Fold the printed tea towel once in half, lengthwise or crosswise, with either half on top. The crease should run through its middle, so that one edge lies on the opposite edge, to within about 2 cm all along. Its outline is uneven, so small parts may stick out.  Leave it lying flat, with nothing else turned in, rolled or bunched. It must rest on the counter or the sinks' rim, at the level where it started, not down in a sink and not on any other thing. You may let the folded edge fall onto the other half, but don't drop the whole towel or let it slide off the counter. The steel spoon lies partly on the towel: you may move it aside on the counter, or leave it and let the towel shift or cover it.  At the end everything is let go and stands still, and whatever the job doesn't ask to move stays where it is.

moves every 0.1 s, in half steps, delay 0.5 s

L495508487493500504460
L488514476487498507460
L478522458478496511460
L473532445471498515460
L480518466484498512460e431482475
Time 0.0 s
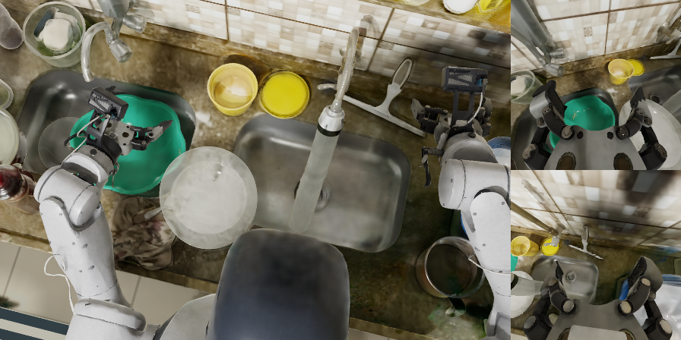C575 R589774357505561579600500493121e618781251 L445799367548528583586501450121e428825251

L480518466484498512464e420474471
L478534446471500517479
L483520463482498510491
L482516465484498510500e440470479
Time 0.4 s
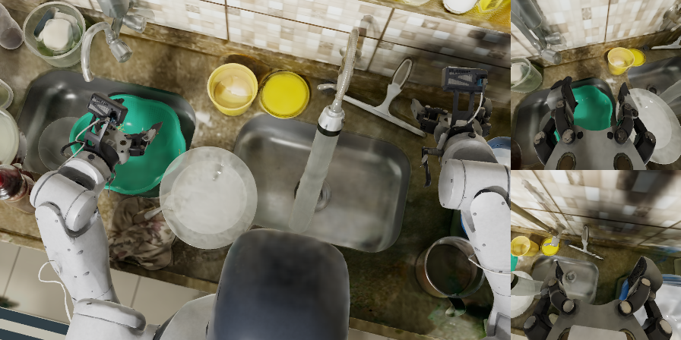C575 R589774357505561579600500493121e618781251 L441804358545545578587498451063e422824249

L476530448472498514500e419456475
L480522464481500515500
L482520465482498510500
L476530448472496512500e432448480
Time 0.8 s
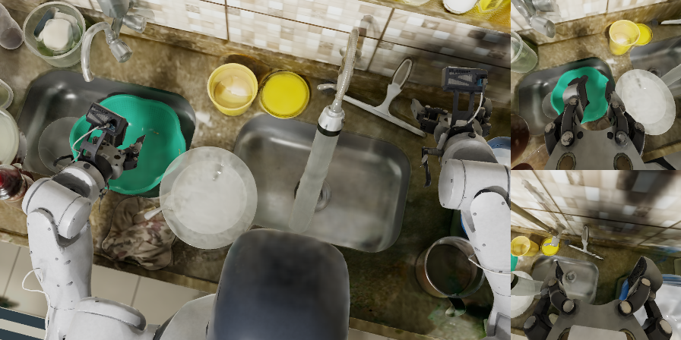C575 R589774357505561579600500493121e618781251 L438808352540557572588498452028e411820245

L482518465484498510500e427442477
L479522462483500514500
L476532446472498514500
L482518465482500510500e438430489
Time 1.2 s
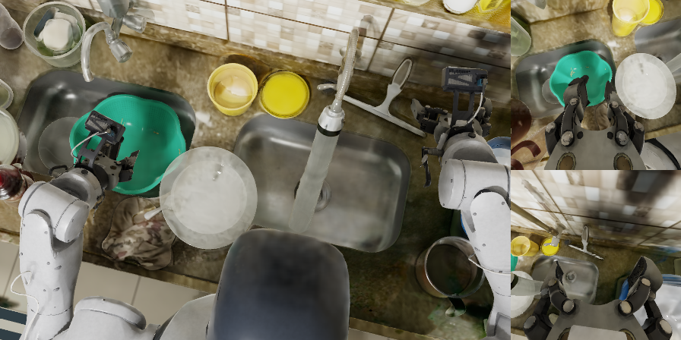C575 R589774357505561579600500493121e618781251 L434812344535570563589498454027e400814242

L480520464480500513500e445430492
L472530447471498517500
L481522463480500511500
L481522463482500510500
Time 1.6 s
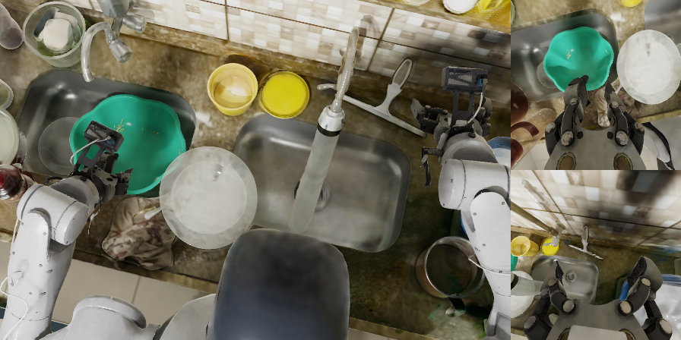C575 R589774357505561579600500493121e618781251 L430817335528581551590497456027e390805239

L476530448472496514500e459418501
L473536445467498518500e455402518
L475536450467500518500
L479540462474498514500
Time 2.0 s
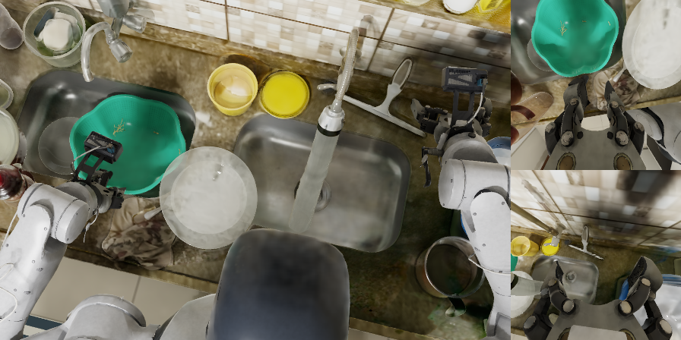C575 R589774357505561579600500493121e618781251 L426822326520590538591497458027e379791238

L486540472482498510500e486452522
L491538477487500507500e488452519
L492530481489500507500
L493522485491498504500
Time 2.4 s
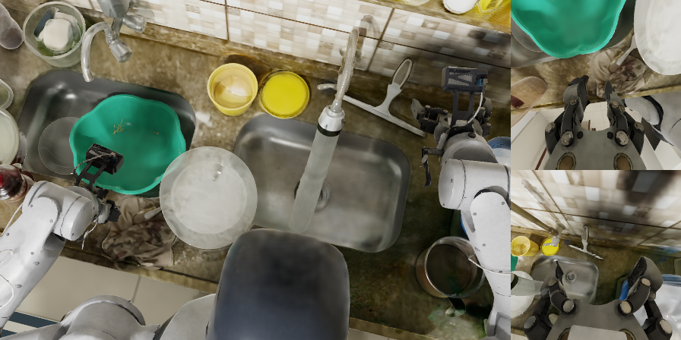C575 R589774357505561579600500493121e618781251 L422829315510598517592498460027e372776240

L496518491495500503500
L499518494495500503500e494468520
L499516494495500503500e495462524
L495514495495500503500
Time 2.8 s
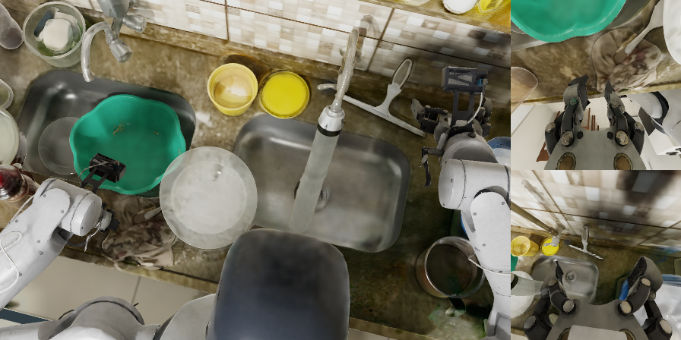C575 R589774357505561579600500493121e618781251 L420835311505600508592499461027e369768244

L497514495495500503500
L497514497
L499510496
L500504498e500488508
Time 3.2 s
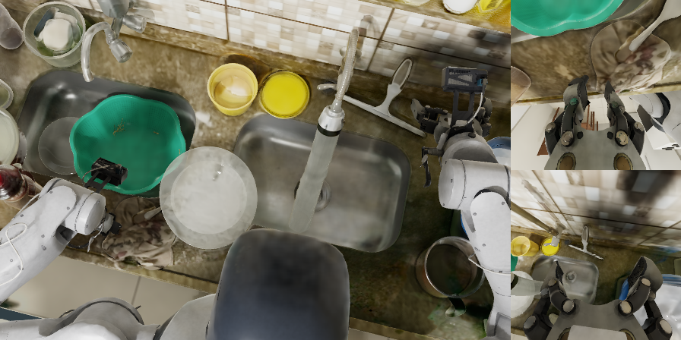C575 R589774357505561579600500493121e618781251 L419839309503600503592499462027e368765247

Le500488508
hold
hold
hold
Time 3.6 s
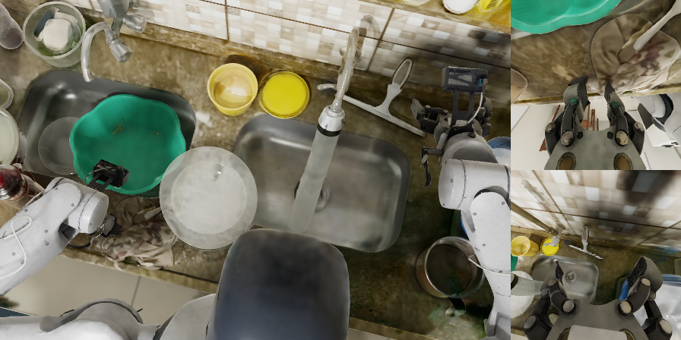C575 R589774357505561579600500493121e618781251 L419842308501600501592499462027e368761250

hold
L500506500498498500500
L500512498
L499512496
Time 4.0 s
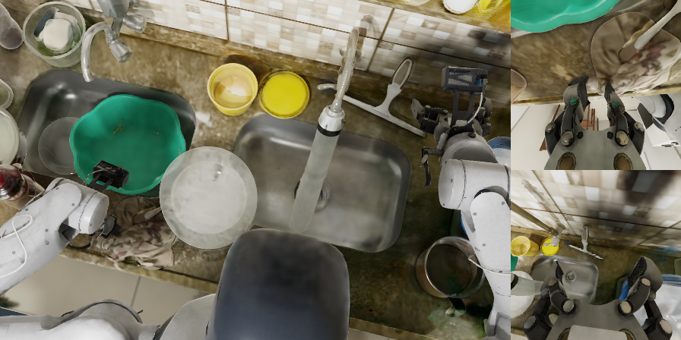C575 R589774357505561579600500493121e618781251 L419842308501600501592499462027e368760251

L499512496498496500500
L499514496
L499512496
L499512494
L499512494500498500500
L498514492
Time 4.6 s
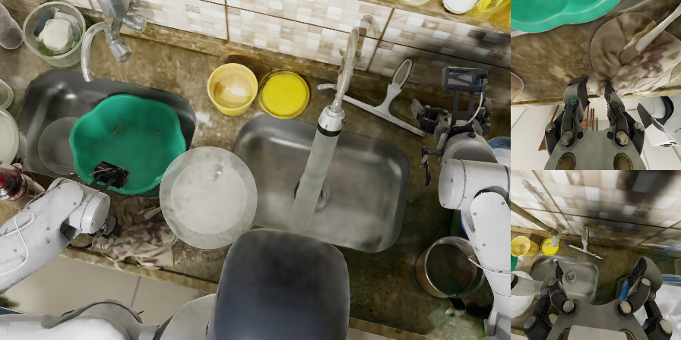C575 R589774357505561579600500493121e618781251 L419843308501600500593499463027e368760252

L498512492
L496512493
L500500500
L500500500
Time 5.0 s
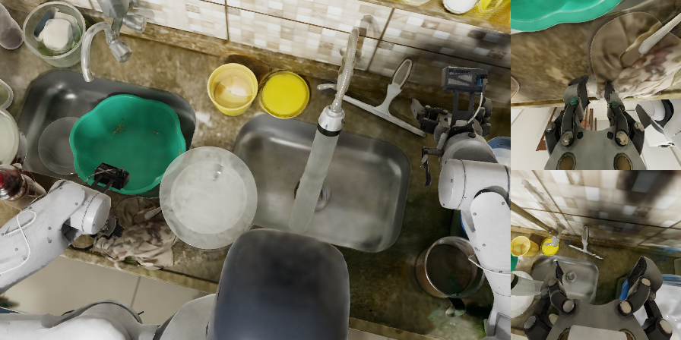C575 R589774357505561579600500493121e618781251 L419846308501600500593499464027e368760252

L500500500
L498498498
hold
hold
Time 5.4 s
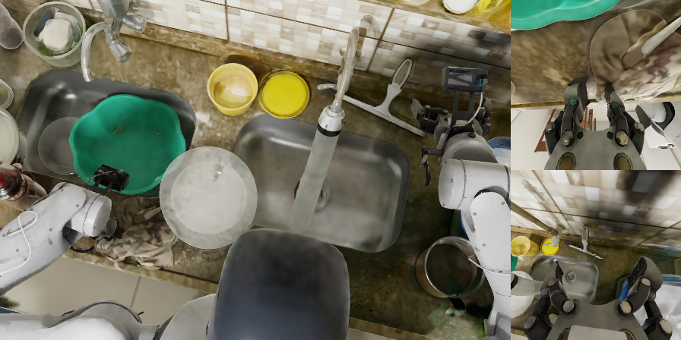C575 R589774357505561579600500493121e618781251 L419847307501600500594499465027e368760252

hold
hold
L500500500502500500473
L500500500502500500473
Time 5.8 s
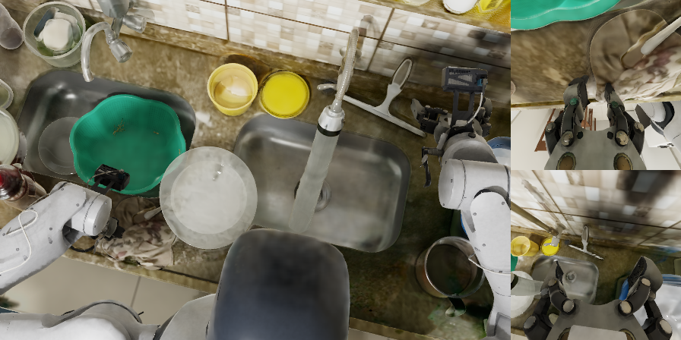C575 R589774357505561579600500493121e618781251 L419847307501600500594499465027e368759253

L502500500500500500486
L502500500500500500492
L502500500500500500492
L500500500500500500492
hold
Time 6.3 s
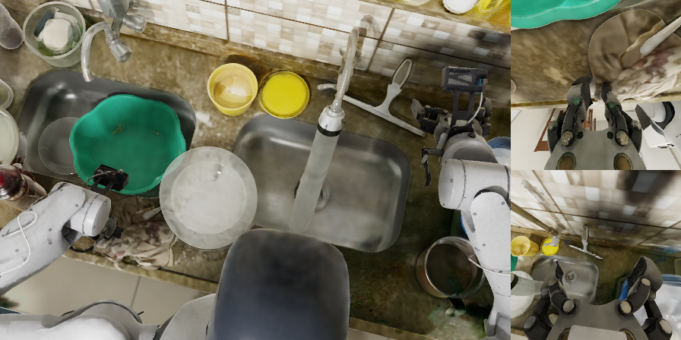C575 R589774357505561579600500493121e618781251 L419847307501600500594499465009e368760252

hold
L492496502500502500492
L482490504498504500492
L465488510497506503492
L460488515498506502492
L466490512
L477478507497496503492
